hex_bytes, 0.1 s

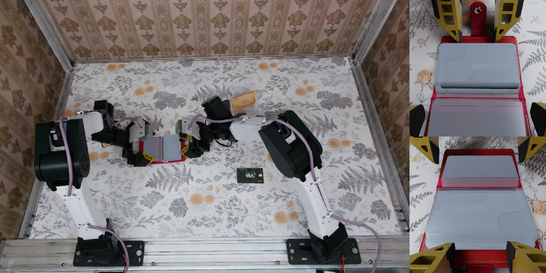R -102 927 507, -82 56 -6, -7 1 100, 45. L -210 909 498, 78 63 7, 9 0 -100, 93. Camera 947, -3 86 50, 100 3 0

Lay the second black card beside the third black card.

80080080080080080082F7FD7FD806800800800000
